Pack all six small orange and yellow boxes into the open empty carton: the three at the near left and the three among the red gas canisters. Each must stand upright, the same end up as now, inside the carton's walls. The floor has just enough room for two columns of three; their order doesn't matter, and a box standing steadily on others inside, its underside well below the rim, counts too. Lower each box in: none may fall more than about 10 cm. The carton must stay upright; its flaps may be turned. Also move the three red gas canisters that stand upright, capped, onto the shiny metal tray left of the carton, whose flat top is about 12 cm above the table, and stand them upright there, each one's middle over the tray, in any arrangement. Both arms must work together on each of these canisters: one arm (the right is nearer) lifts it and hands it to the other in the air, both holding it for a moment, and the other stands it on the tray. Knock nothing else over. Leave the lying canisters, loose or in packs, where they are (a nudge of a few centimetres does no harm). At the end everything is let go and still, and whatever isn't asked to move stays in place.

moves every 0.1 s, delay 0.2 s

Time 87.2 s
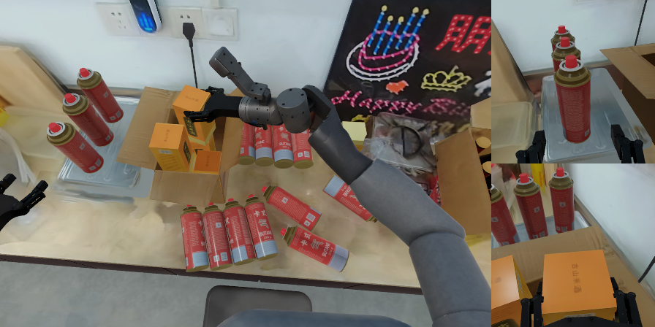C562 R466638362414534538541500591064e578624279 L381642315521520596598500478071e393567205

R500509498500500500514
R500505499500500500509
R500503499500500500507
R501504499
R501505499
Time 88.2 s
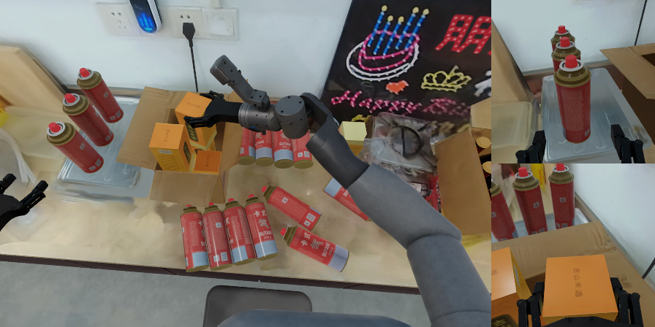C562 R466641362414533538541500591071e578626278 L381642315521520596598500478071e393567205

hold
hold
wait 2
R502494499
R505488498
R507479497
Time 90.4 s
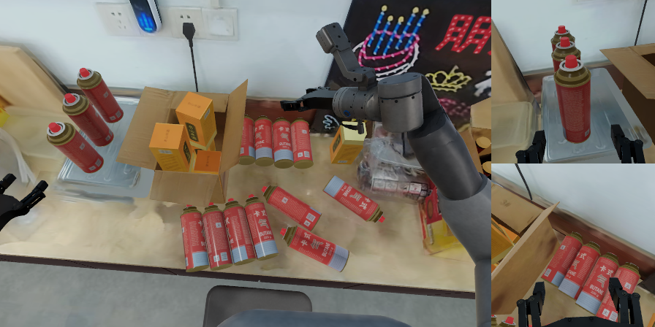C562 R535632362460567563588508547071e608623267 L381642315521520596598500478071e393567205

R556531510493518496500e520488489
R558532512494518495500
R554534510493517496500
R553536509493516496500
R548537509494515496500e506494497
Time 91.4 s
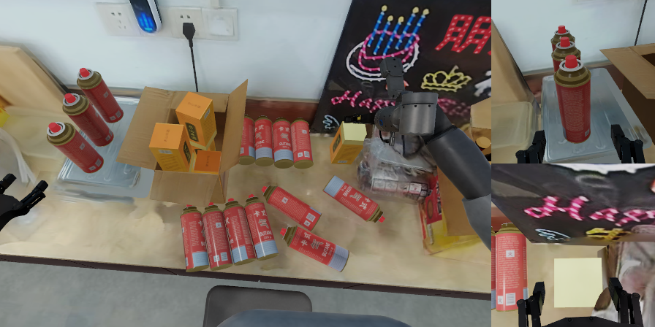C562 R582666370503583556600500495071e616620261 L381642315521520596598500478071e393567205

R498508501
R499503500e501496501
Re501495501
R501497501
R500497501
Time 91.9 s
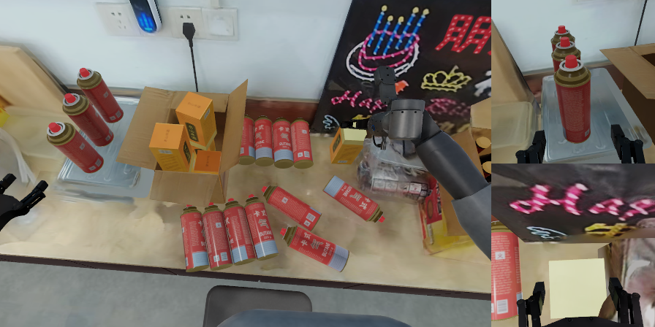C562 R582671370504583555600499494071e615621262 L381642315521520596598500478071e393567205

R500498501
R500498501
R500498501
hold
hold
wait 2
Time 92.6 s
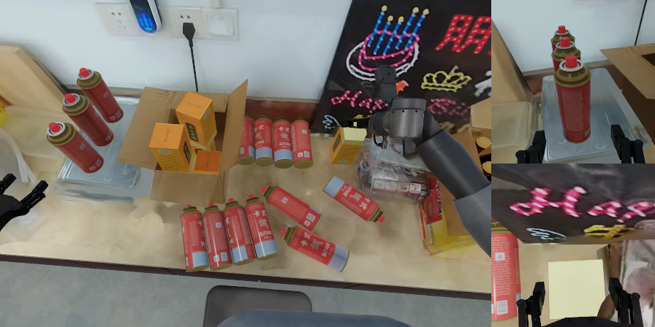C562 R582670370504583555600500494071e615621262 L381642315521520596598500478071e393567205

R500506503
R500512505
R499518504
R499520503
R499519502
R499516501
R499510500499500500460
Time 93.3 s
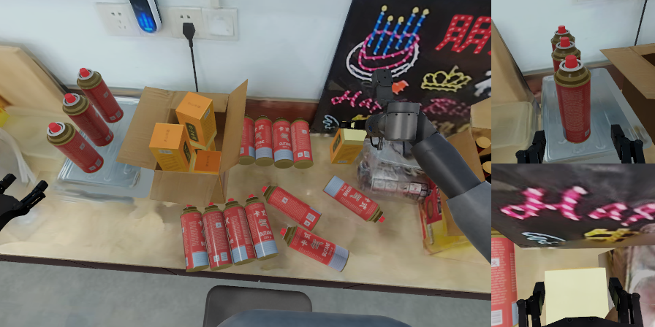C562 R582677373504583556600500493071e613622263 L381642315521520596598500478071e393567205

R499504499499500500460
R499502498499500500460
R499502498499500500460e501496501
R499502498499500500460e501496501
R499502499500500500460
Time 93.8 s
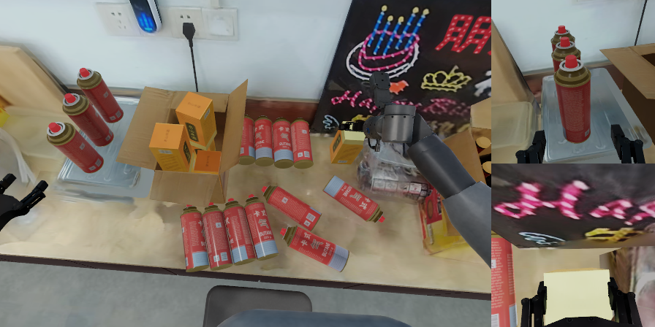C562 R582678373504583555600500493063e613623263 L381642315521520596598500478071e393567205

R499502499
R499502499
R500502499
R500502499
R499502499
R499502499
R499502499
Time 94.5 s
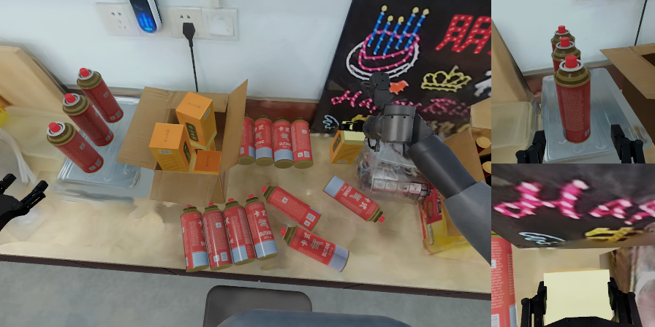C562 R582678373504583556600500492063e613622264 L381642315521520596598500478071e393567205

R499502499
R499502499
R498494499
R497485499
R496464500
R497444504
R498429507503500500490
R499425506
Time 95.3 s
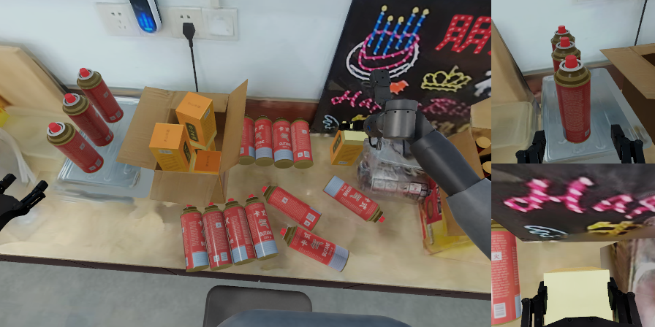C562 R581669371504585553600500493062e614618264 L381642315521520596598500478071e393567205

R491424504506496501490
R481425501508492502490e508466502
R468436494511486502490e512471496
R460442491514481502490
R450454486514477503490
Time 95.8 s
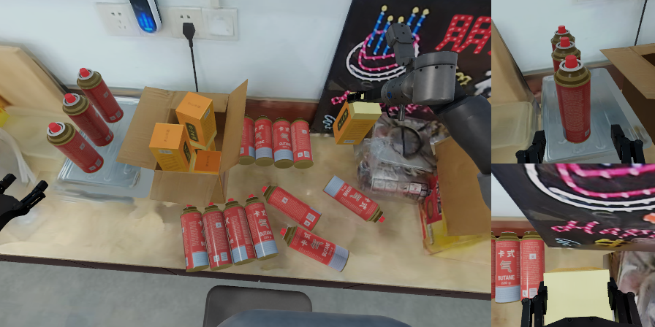C562 R573637371495580560600502505062e616608266 L381642315521520596598500478071e393567205

R448456486515477504490
R447461483514477504490e507492494
R446462482514476503490e506487496
R447462482512476501490
R446464480509476501490
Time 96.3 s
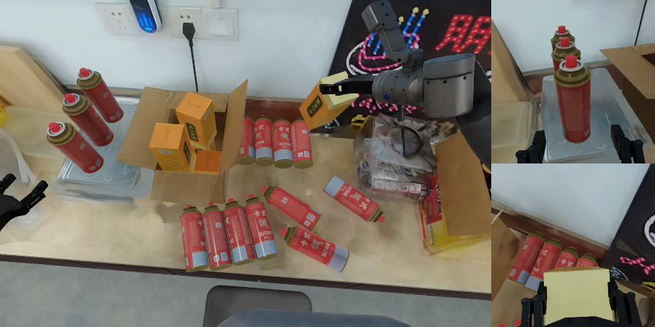C562 R545619363463563568588501548063e618603264 L381642315521520596598500478071e393567205

R443468478506475498490
R443471477504475496490e482464515
R444475476500475493490e475454517
R447477476499476490490
R448481476496477488490
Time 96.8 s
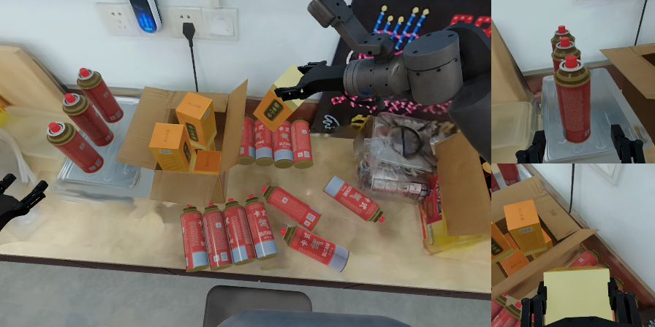C562 R515608350438563546556495583063e610591270 L381642315521520596598500478071e393567205

R449485476495478487490
R449489479496479487490
R448494479495479487490
R452511489497487491490
R456526501500494495490
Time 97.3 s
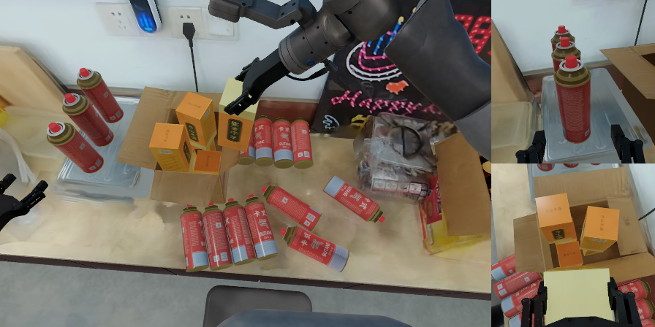C562 R487605336441581508515501599062e585572278 L381642315521520596598500478071e393567205

R468532504
R474529503
R484518505
R489511502
R495502503
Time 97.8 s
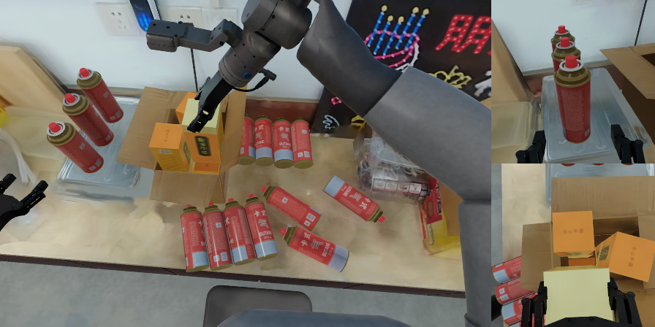C562 R471619337445583504509501600062e566573281 L381642315521520596598500478071e393567205

R498498502
R499496502
R499496501
R499496501
R500496501
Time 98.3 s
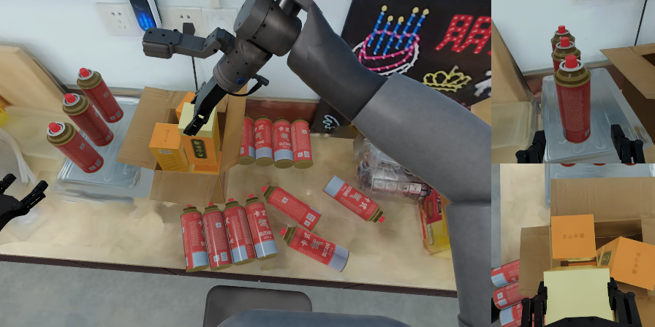C562 R470620338445583505509501600062e564574281 L381642315521520596598500478071e393567205

R500497501
R500497501
R500498501
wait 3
R498506501
R495514501500501499490
R495524498500500498490
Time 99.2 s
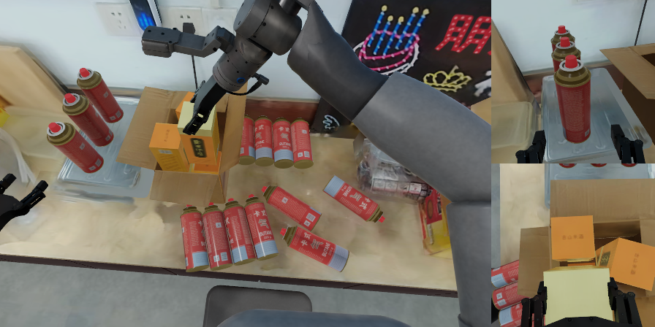C562 R470620339445583506510500600063e564575281 L381642315521520596598500478071e393567205

R495530497
R498534497
R500535496
R501529496
R500523497
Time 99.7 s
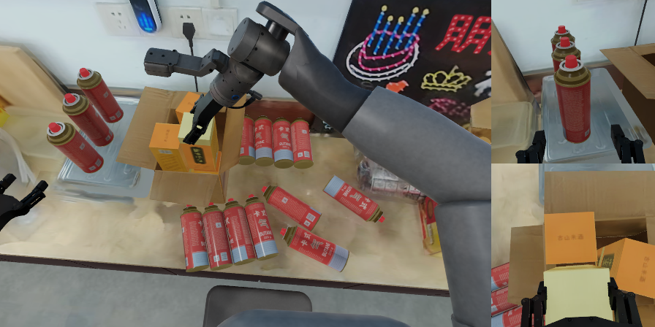C562 R468633339446584507510499599063e564580283 L381642315521520596598500478071e393567205

R499516498
R500514498
R500508498499500499514
R500504498499500499510
R500502498500500499508
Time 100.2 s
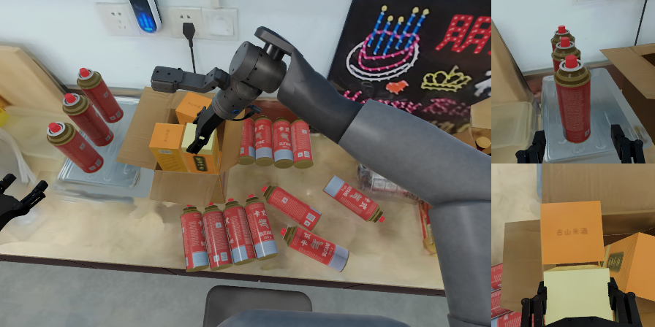C562 R468640338446584506510500599063e565585284 L381642315521520596598500478071e393567205

R500502498
R500502498
R500502499
R500502499
hold
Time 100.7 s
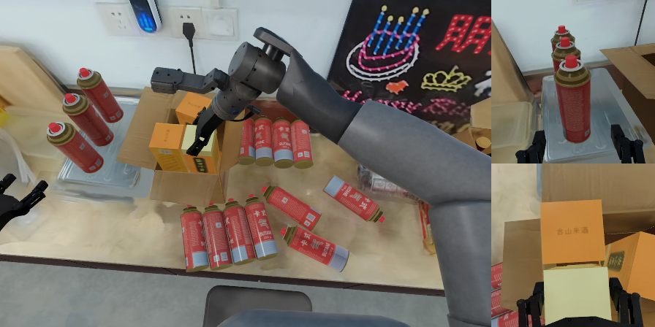C562 R468640338446584506510500599071e565584284 L381642315521520596598500478071e393567205

R502495499
R503488499
R504481500
R504478500
R507469501
R509461501
R517455502
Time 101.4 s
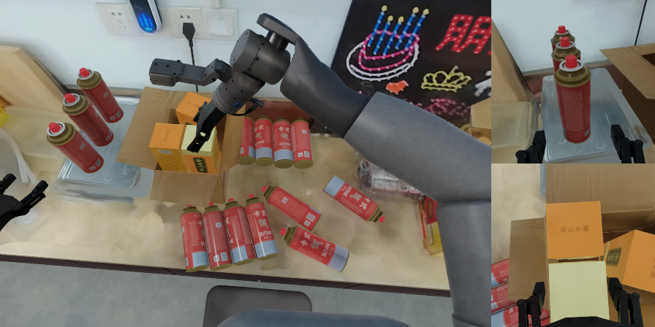C562 R470632337447585505510500600071e566579282 L381642315521520596598500478071e393567205

R523452501
R523458501
R520467501
R514479500
R510485501
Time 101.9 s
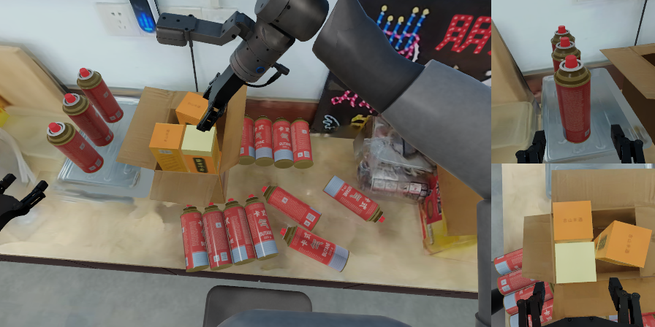C562 R480611336446584505510500600071e571569279 L381642315521520596598500478071e393567205

R505493501
R502497501
R501500501
hold
hold
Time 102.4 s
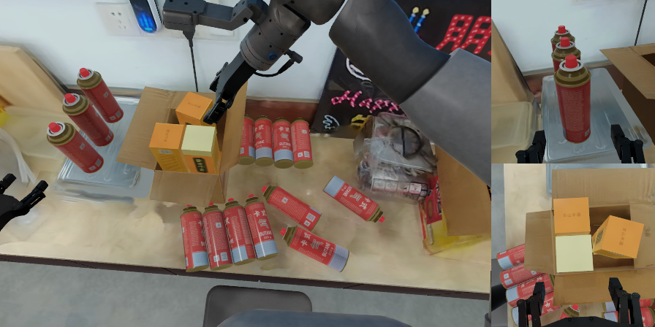C562 R482607336447584505510500599071e572566278 L381642315521520596598500478071e393567205

hold
hold
hold
hold
hold
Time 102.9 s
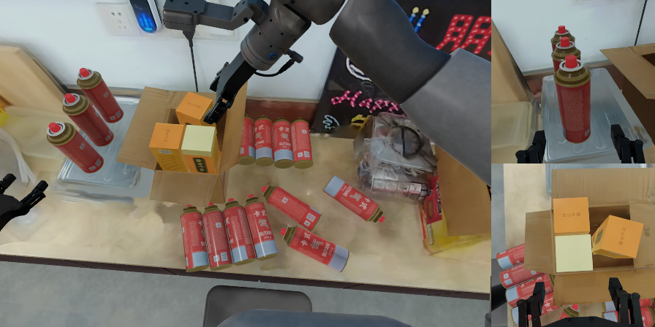C562 R482607337447584506510500599071e573566278 L381642315521520596598500478071e393567205

hold
hold
hold
hold
hold
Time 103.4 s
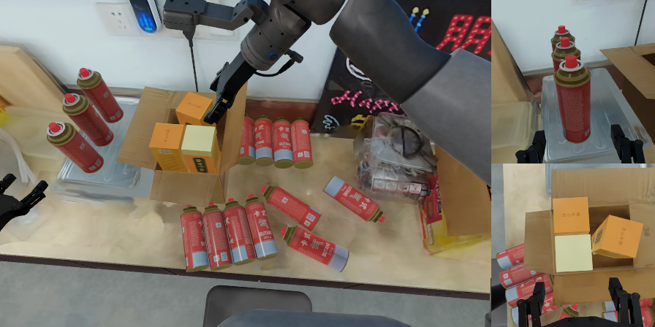C562 R482607337447584506510500599071e573566278 L381642315521520596598500478071e393567205

done
